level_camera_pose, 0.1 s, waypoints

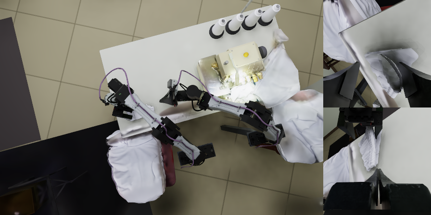R 4 999 86, -98 19 -3, 6 45 89, 0. L -174 1028 24, -30 88 -38, 11 43 90, 83. Camera 1072, 0 100 5, 100 0 0
R501750272402519497506545589000 L456757256470588462511543590083

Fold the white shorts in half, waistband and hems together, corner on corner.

R501750272402518497506545589000 L454749262463589474509532594084
